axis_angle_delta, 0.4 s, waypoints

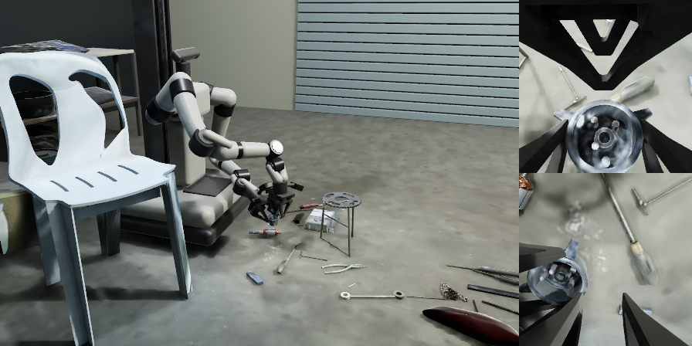R 436 -106 180, 1 -1 -100, 87 -50 2, 32. L 397 -84 147, 76 -44 -47, -50 -86 0, 56. Camera 920 -1650 937, -32 88 -34, 94 35 0

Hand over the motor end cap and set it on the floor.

right position: -1.8 0.9 -2.3; rotation: 0.66 0.52 -0.54 0.6; gripper: 3.3
left position: 0.0 0.0 0.0; rotation: 0.25 0.30 0.92 0.7; gripper: 4.5
